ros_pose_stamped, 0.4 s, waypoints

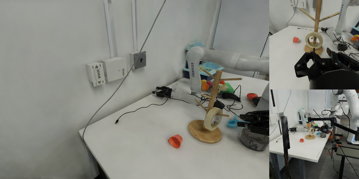R 495 -180 131, 90 9 -42, 13 -99 8, 55. Camera 428 471 551, 70 -55 -45, -64 -77 -5
pose: {position: {x: 0.4949, y: -0.1801, z: 0.1314}, orientation: {x: -0.840, y: -0.078, z: -0.537, w: 0.002}}
gripper: {position: 0.0550}

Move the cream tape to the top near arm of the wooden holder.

pose: {position: {x: 0.5700, y: -0.1857, z: 0.1050}, orientation: {x: -0.840, y: -0.013, z: -0.543, w: 0.006}}
gripper: {position: 0.0547}
